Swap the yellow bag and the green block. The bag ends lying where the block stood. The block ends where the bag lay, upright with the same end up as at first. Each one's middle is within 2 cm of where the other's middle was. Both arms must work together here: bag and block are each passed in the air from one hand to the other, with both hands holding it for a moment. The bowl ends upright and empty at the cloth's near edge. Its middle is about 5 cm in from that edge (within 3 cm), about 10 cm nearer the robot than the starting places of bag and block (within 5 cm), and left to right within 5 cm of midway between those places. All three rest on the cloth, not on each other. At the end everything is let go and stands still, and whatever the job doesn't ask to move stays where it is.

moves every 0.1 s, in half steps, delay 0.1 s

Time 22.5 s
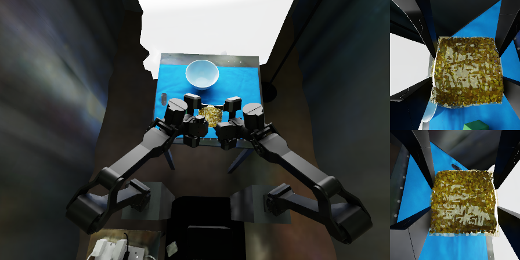C568 R520683335437552557503428569072 L513683336567553552496572431077

R501500501500500500515
R508492494500500500514 L493498496
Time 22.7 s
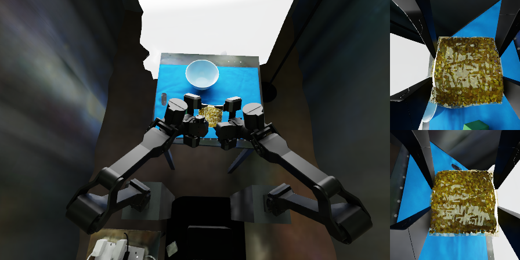C568 R520683335437552557503428569080 L513683336567553551496572431076

R517488485 L490492490
R536478485496508502500 L491484497494496497490
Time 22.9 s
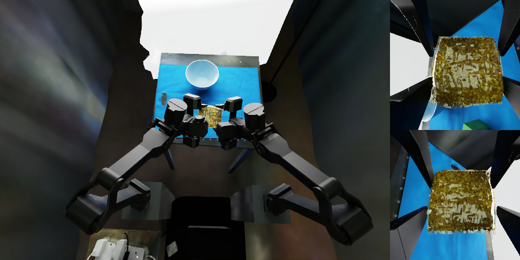C568 R522682334437552557504428569085 L512683336567553552496572431076

R552474486490514504500 L499482504490494496490
R579472509479540513500 L528482537477482489490
